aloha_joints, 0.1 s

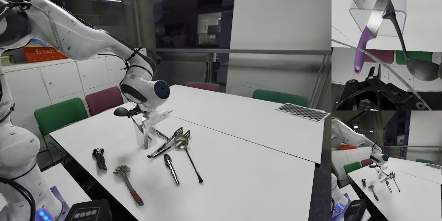R joints 19 6 -39 -131 66 108 -141, 523 23 259, 22 80 -56, -98 19 -12, 88. Camera 30 -659 637, 66 63 -42, 67 -74 -6
[0.329, 0.109, -0.672, -2.285, 1.146, 1.892, -2.457, 1.00]

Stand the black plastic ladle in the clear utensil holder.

done
